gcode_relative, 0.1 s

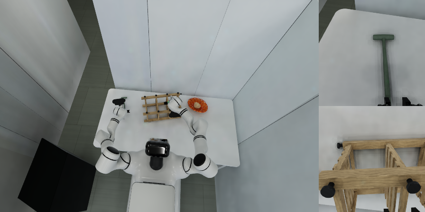R 544 -63 155, 47 10 -88, -20 98 1, 40. L 492 308 39, 43 8 -90, 18 -98 0, 25. Camera -153 -9 1412, 47 1 -88, 6 -100 2

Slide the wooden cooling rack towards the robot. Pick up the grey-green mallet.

T1 G91 G1 X0.4 Y0.5 Z-1.1 A0.0 B0.0 C0.0 S38.0
T2 G91 G1 X0.7 Y1.0 Z-1.0 A0.0 B-0.2 C0.0 S24.4
